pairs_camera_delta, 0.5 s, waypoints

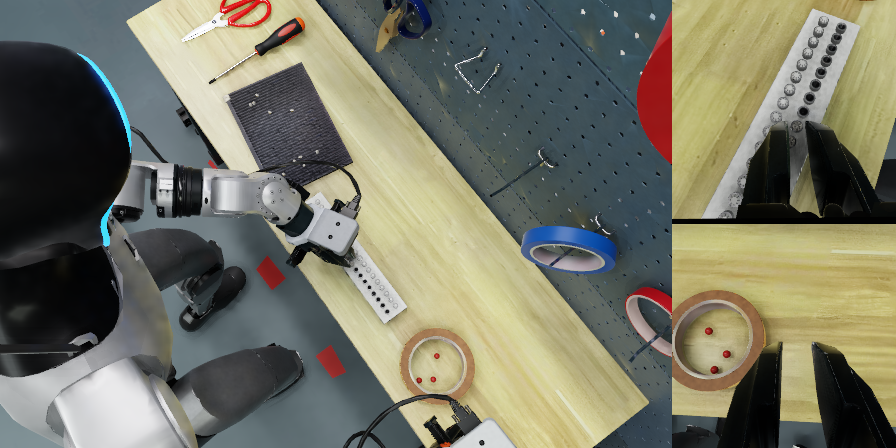R 171 259 727, 55 -22 80, 61 76 -21, 17. L 17 51 861, 63 52 57, -48 84 -24, 11. Camera 873, 0 -28 -96

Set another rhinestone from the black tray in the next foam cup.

R: position x=+0 y=+0 z=+0 rotation rx=+0.1 ry=-0.1 rz=+0.0 grip=-1 | L: position x=-31 y=-66 z=-5 rotation rx=-4.7 ry=-23.3 rz=-12.1 grip=-1
